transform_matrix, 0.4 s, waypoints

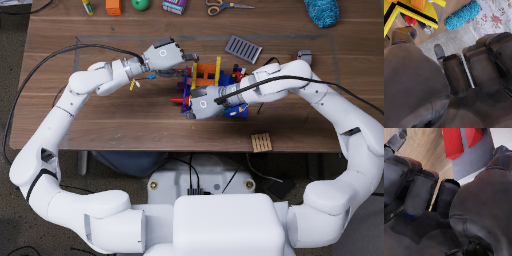R 365 5 230, 40 -2 -92, -7 -100 -1, 76, tips -67 -126 232, -67 -217 231, -25 -142 130, -7 -151 124, 12 -154 121. L 514 47 236, 30 -49 -82, 53 -63 57, 35, tips -55 143 227, -55 188 228, -20 146 129, -1 148 123, 18 153 118. Camera -14 54 1279, 29 -1 -96, -2 -100 0
right matrix: 0.915 -0.072 0.396 0.365 -0.070 -0.997 -0.018 0.005 0.396 -0.011 -0.918 0.230; gripper: 0.076; thumb: -0.067 -0.126 0.232; index: -0.067 -0.217 0.231; middle: -0.025 -0.142 0.130; ring: -0.007 -0.151 0.124; little: 0.012 -0.154 0.121
left matrix: 0.793 0.529 0.302 0.514 0.605 -0.628 -0.489 0.047 -0.070 0.570 -0.818 0.236; gripper: 0.035; thumb: -0.055 0.143 0.227; index: -0.055 0.188 0.228; middle: -0.020 0.146 0.129; ring: -0.001 0.148 0.123; little: 0.018 0.153 0.118

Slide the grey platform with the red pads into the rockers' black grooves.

right matrix: 0.916 -0.072 0.396 0.387 -0.070 -0.997 -0.020 0.003 0.396 -0.010 -0.918 0.212; gripper: 0.033
left matrix: 0.793 0.529 0.302 0.514 0.605 -0.628 -0.489 0.047 -0.069 0.570 -0.819 0.236; gripper: 0.038; index: -0.055 0.187 0.228
